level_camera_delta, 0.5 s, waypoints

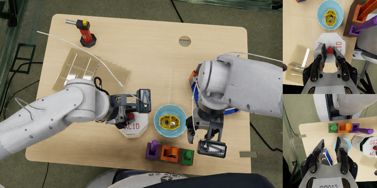R 170 851 118, -9 87 -48, -98 -1 18, 36. L -29 896 196, 52 85 2, 6 -1 -100, 21. Camera 1030, 0 96 29, 100 0 0

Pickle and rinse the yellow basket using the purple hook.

R570510500500500499499 L500500500500500500479
